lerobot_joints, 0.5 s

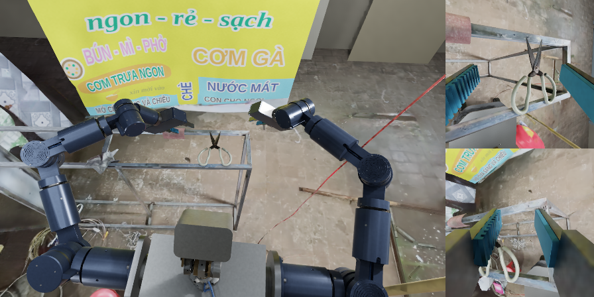R joints 18 85 150 54 128 -44 -134, 612 -128 1145, 40 43 -81, -5 -87 -49, 31. L joints -29 66 17 -82 -116 53 -63, 555 163 1133, 36 -49 -80, 4 -85 53, 74. Camera -82 -36 2047, 52 3 -85, 9 -100 2
{"right_j1.pos": 18.5, "right_j2.pos": 84.8, "right_j3.pos": 149.7, "right_j4.pos": 53.5, "right_j5.pos": 128.5, "right_j6.pos": -43.8, "right_j7.pos": -134.0, "right_grip.pos": 33, "left_j1.pos": -29.3, "left_j2.pos": 65.9, "left_j3.pos": 17.2, "left_j4.pos": -82.1, "left_j5.pos": -116.3, "left_j6.pos": 52.9, "left_j7.pos": -63.0, "left_grip.pos": 80}

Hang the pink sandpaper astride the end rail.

{"right_j1.pos": 18.5, "right_j2.pos": 84.8, "right_j3.pos": 149.7, "right_j4.pos": 53.5, "right_j5.pos": 128.5, "right_j6.pos": -43.8, "right_j7.pos": -134.1, "right_grip.pos": 33, "left_j1.pos": -29.0, "left_j2.pos": 72.0, "left_j3.pos": 21.4, "left_j4.pos": -76.9, "left_j5.pos": -115.9, "left_j6.pos": 56.3, "left_j7.pos": -75.5, "left_grip.pos": 80}
